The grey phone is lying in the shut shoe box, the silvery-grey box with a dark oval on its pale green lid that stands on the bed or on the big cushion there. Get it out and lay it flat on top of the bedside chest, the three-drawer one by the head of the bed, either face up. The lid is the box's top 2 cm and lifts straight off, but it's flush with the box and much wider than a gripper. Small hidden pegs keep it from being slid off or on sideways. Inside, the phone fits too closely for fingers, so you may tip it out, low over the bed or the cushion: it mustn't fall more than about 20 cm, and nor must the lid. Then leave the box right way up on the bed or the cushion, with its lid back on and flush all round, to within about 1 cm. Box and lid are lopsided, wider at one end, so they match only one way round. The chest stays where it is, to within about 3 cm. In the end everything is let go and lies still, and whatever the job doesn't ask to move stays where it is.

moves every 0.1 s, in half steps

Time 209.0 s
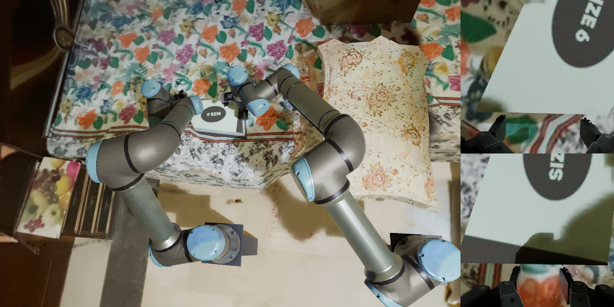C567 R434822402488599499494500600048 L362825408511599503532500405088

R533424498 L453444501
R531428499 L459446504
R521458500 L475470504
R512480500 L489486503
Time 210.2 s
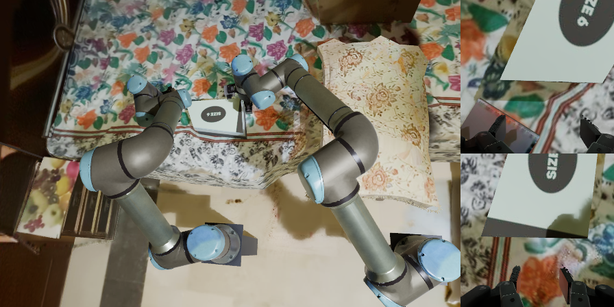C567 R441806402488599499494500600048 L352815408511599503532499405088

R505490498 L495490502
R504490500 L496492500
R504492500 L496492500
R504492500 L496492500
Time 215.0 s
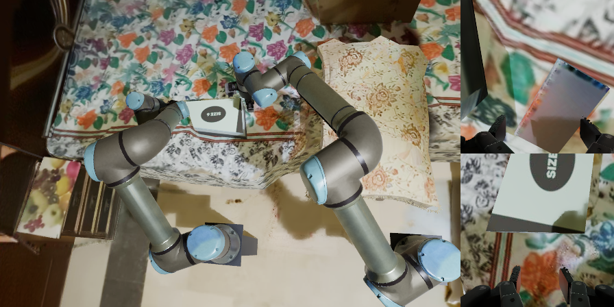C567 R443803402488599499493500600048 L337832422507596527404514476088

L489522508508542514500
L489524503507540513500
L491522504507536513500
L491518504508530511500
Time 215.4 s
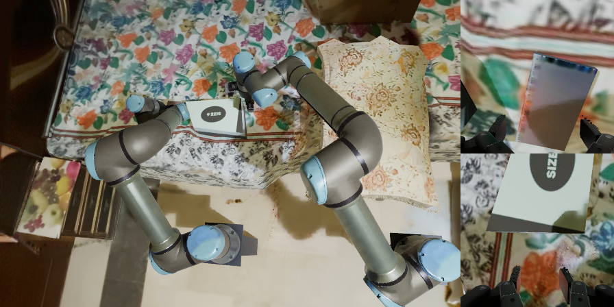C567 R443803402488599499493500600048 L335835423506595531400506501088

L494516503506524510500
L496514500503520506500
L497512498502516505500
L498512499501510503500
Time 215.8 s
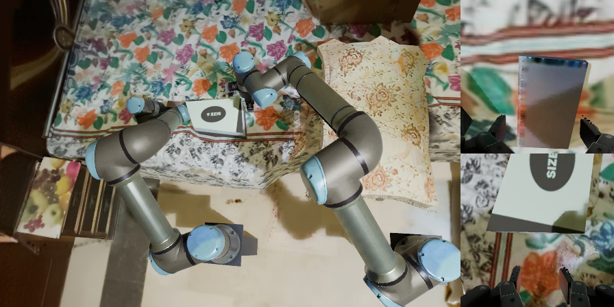C567 R443803402488599499493500600048 L333837424506594533401501516088

L500508500
L500506500
L500504500
L501504498
L501504498
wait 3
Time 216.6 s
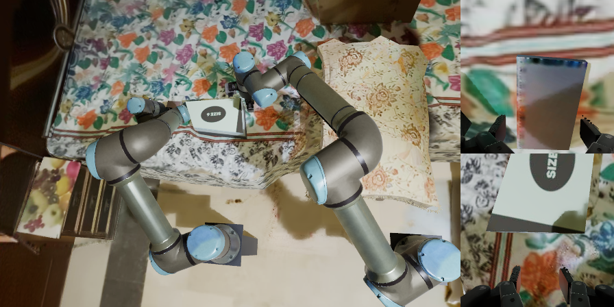C567 R443803402488599499493500600048 L333838424506594533401500517088

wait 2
L496506500
L493510501500502500500
L490510501500504500500
L491506504
L492506502500504500500
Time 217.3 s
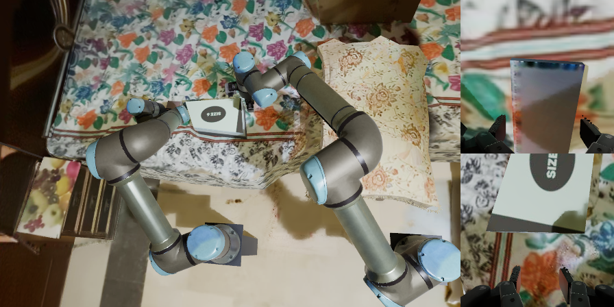C567 R443803402488599499493500600048 L332840424507594533402500519088

L495508502
L497506501
L499506502
L501506503
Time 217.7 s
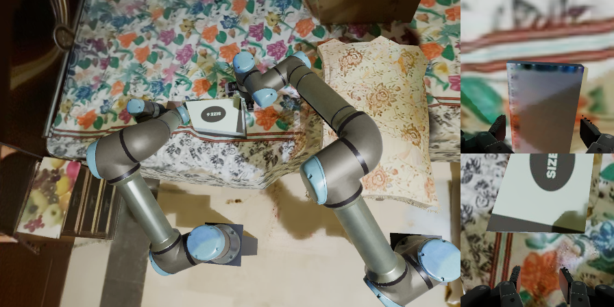C567 R443803402488599499493500600048 L332841424507594533402500520088

L501506503
L501504503
L501504503
L501504503
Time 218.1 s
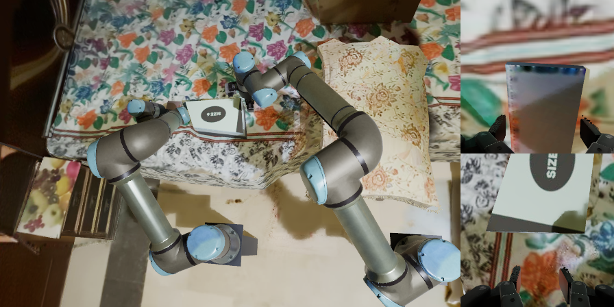C567 R443803402488599499493500600048 L332842424507594533402500520088

L501504503
L501502503
L501504503
L501504503
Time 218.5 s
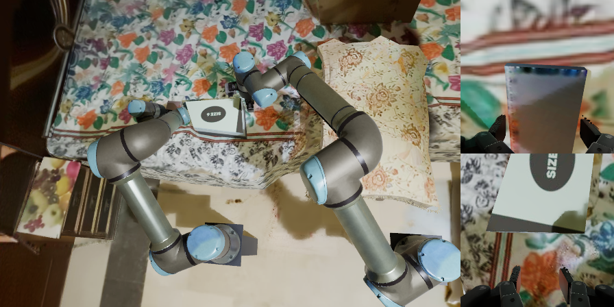C567 R443803402488599499493500600048 L332843424507594533402500520088

L501504503
L500502504
L500504504
L500504504
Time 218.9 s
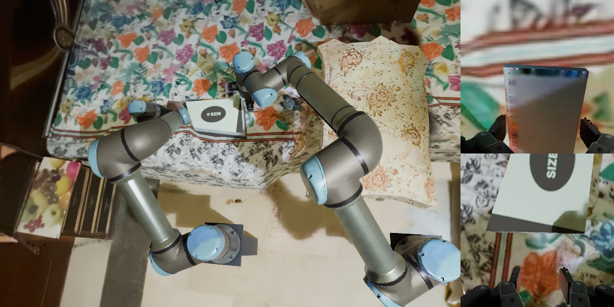C567 R443803402488599499493500600048 L332844424507594533402500520088

hold
hold
hold
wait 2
L501498503500500500460
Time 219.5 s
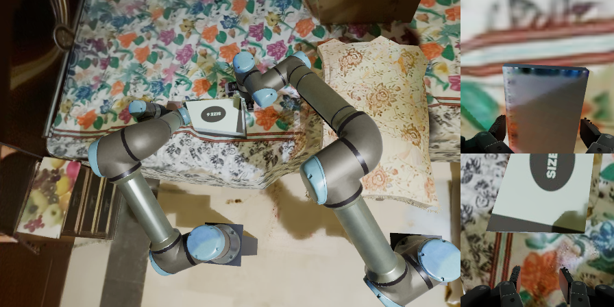C567 R443803402488599499493500600048 L332844424507594533402500520087

L501500503500500500460
L500500500500500500460
L499500497500500500460
L499484497500500500460
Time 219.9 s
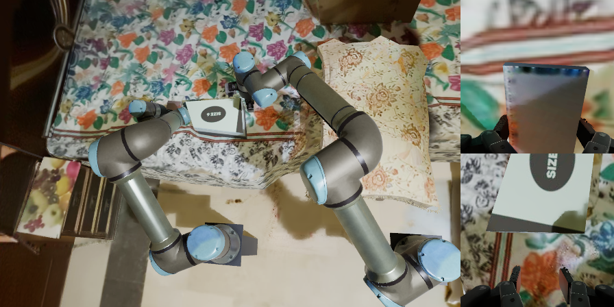C567 R443803402488599499493500600048 L332844424507594533402500520081

L499468497500500500460
L476436489
L452416483
L433402476
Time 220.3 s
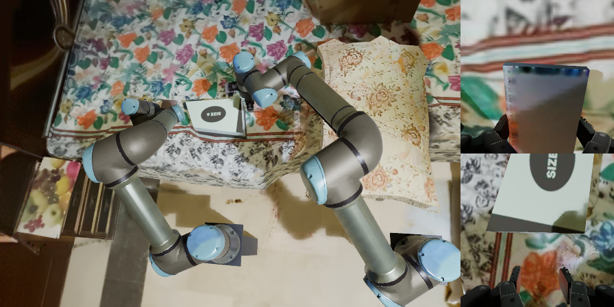C567 R443803402488599499493500600048 L327834422507594533402500520081

L434400479
L432400478
L433400476
L432400478
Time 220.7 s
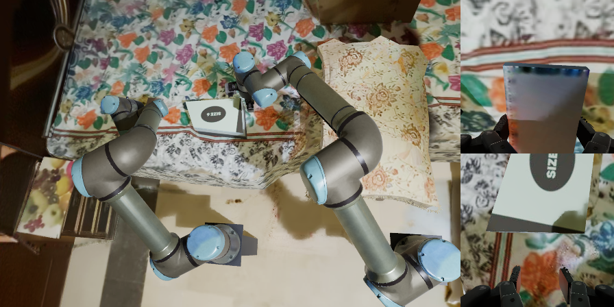C567 R443803402488599499493500600048 L315817418507594533402500520081

L435400477
L457434487
L481468494
L497494501
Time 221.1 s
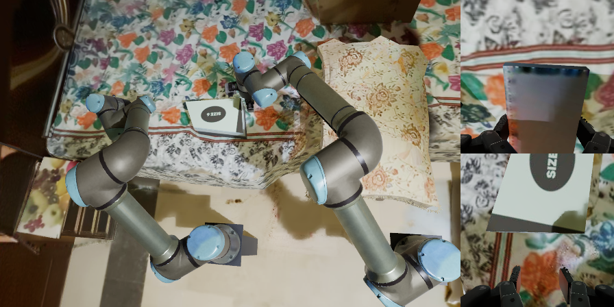C567 R443803402488599499493500600048 L309807415507594533402500520081

L498494499
L498496499
L498496499
L498496499
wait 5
L485502498500496500490
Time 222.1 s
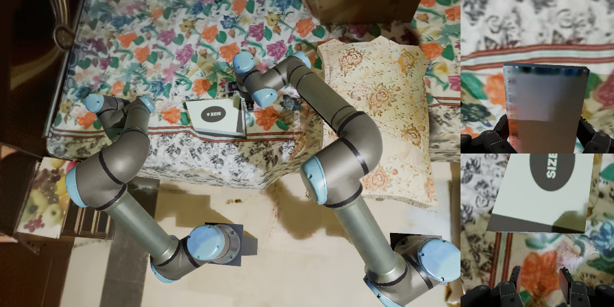C567 R443803402488599499493500600048 L308807415507594533402500520081

L438508493500484500490
L368516481498466499490
L298528460496448500490
L243536432496434500490
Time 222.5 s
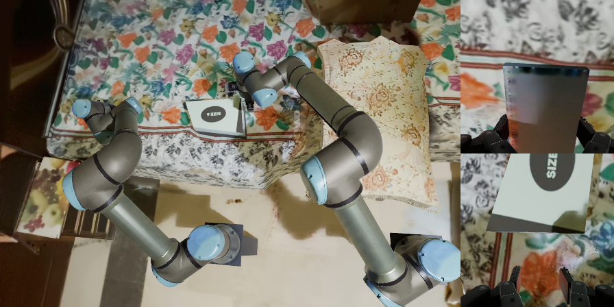C567 R443803402488599499493500600048 L283809411499594533400500497081

L201546392496422500490
L299536417498446499490
L287540385498442499490
L260548338498432499490
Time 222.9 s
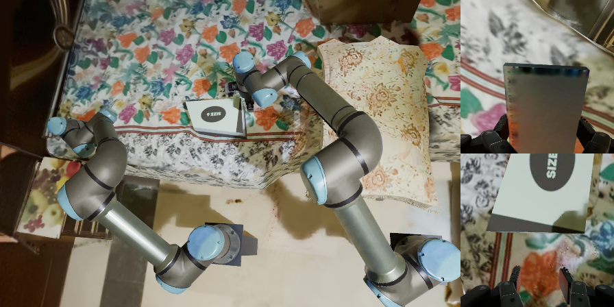C567 R443803402488599499493500600048 L240815392487595529409500459081

L283540356497440501490
L301546327498438499490
L295554285500430500490
L316546305502438501490
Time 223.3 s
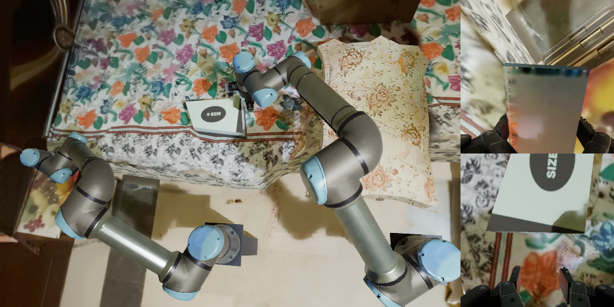C567 R443802402488599499493500600048 L199823356476595521435500424081

L348548296499442502490
L360550275500442500490
L375542297499448502490
L409540314502454501490
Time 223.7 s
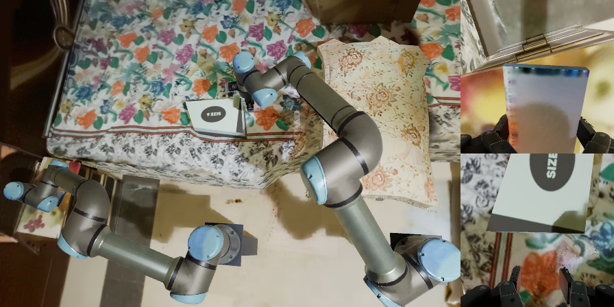C567 R443802402488599499493500600048 L176830322470595512462500408081

L427538324501456503490
L417540291501450503490
L457532368500470500490
L484516443500488500490
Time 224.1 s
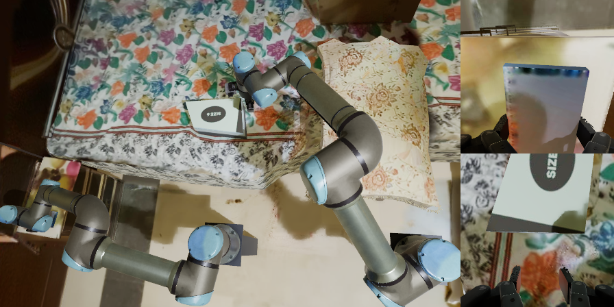C567 R443802402488599499493500600048 L165835292466594505486500401081

L496510486
L500506500
hold
L500504500
L500504500
L500504500
L500504500
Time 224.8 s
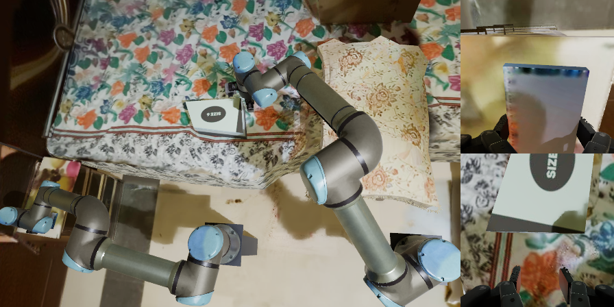C567 R443802402488599499493500600048 L164836291466594504487500401081

hold
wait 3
L499502502
L499504502
L500506500
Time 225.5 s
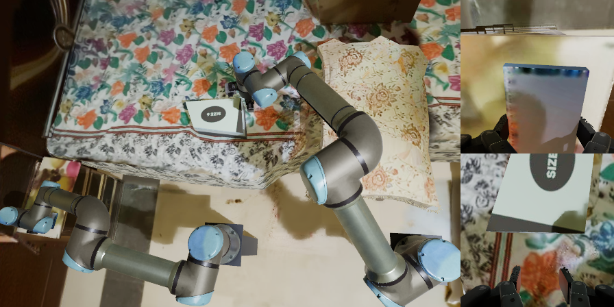C567 R443802402488599499493500600048 L164836291466594504487500401081

L500506500
L498506499
L498506499
L498504499
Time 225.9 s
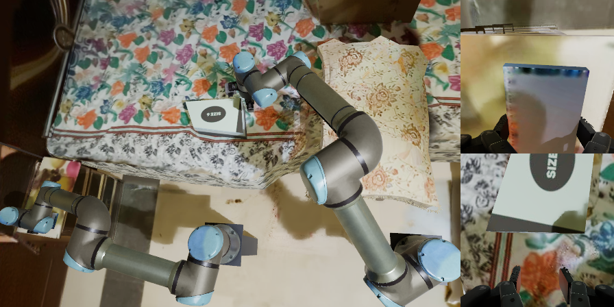C567 R443802402488599499493500600048 L164837291466594504487500401081

L499504497
L499506497
L499506497
L499506497
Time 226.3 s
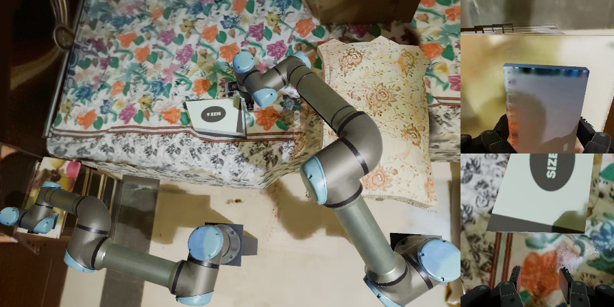C567 R443802402488599499493500600048 L164838291466594504486500401081

L499504497
L501504498
L501506498
L500504500
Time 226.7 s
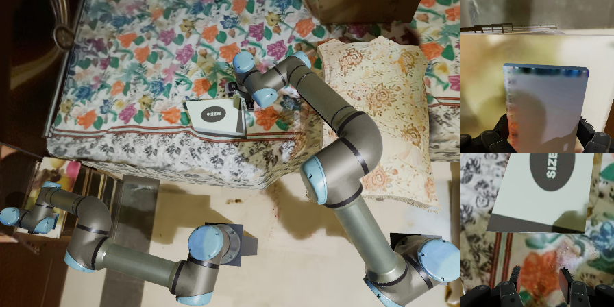C567 R443802402488599499493500600048 L164839291466594504486500401081

L501506498
L501508498
L500506500
L500508500
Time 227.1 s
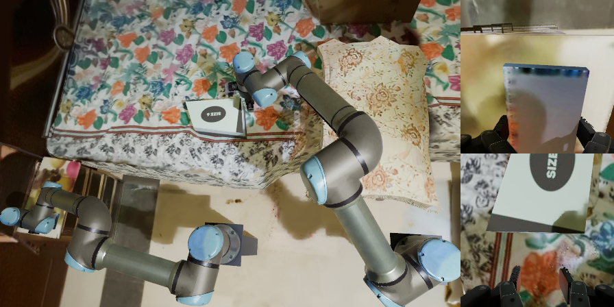C567 R443802402488599499493500600048 L164839291466594504486500401081

L500500500
hold
hold
hold
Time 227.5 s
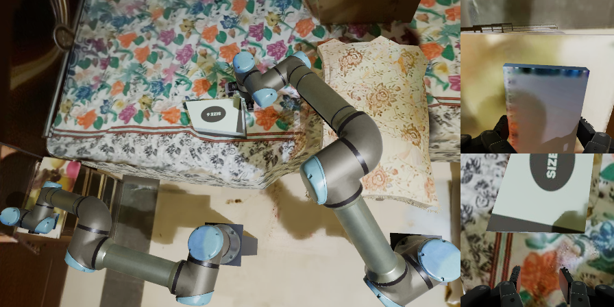C567 R443802402488599499493500600048 L164839291466594504486500401081

hold
L500502500500500500514
L500502500500500500507
L500502500500500500507
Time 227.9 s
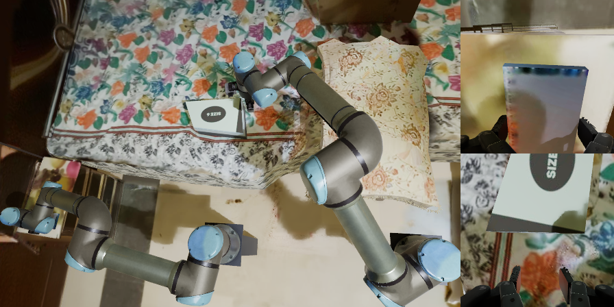C567 R443802402488599499493500600048 L164839291466594504487500401086

L500500500500500500505
L500488500
L500476500
L514434499
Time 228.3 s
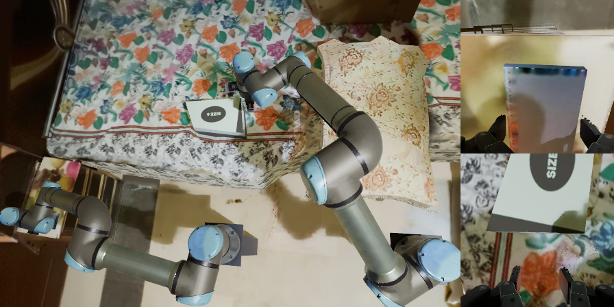C567 R443802402488599499493500600048 L164839291466594504487500401088

L530398496
L541374496
L540374497
L525418500
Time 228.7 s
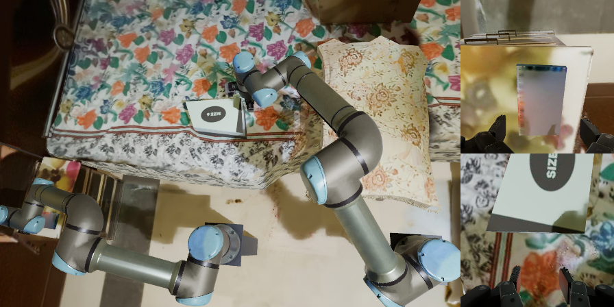C567 R443802402488599499493500600048 L171818290466594504487500401088

L512462500
L499494502
hold
hold
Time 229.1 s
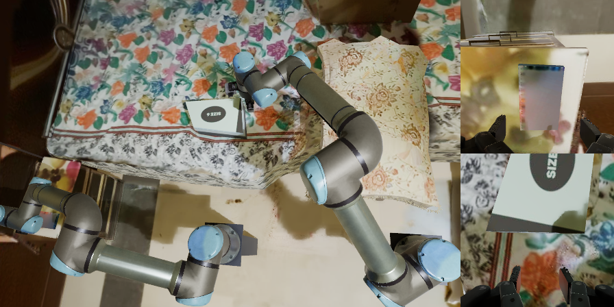C567 R443802402488599499493500600048 L171816290466594504487500401088

hold
hold
hold
hold
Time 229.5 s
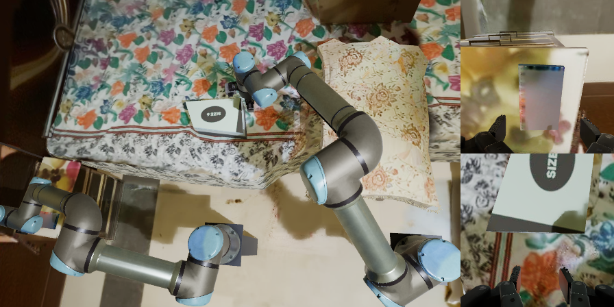C567 R443802402488599499493500600048 L171816290466594504487500401088

hold
hold
hold
hold
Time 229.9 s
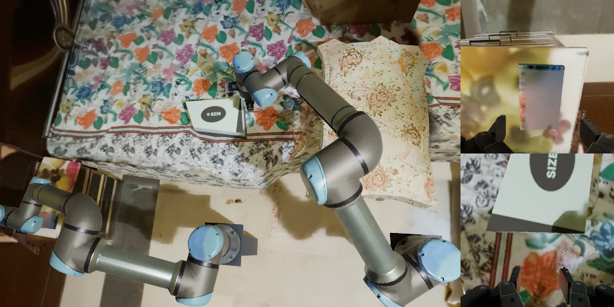C567 R443802402488599499493500600048 L171815290466594504487500401088

done
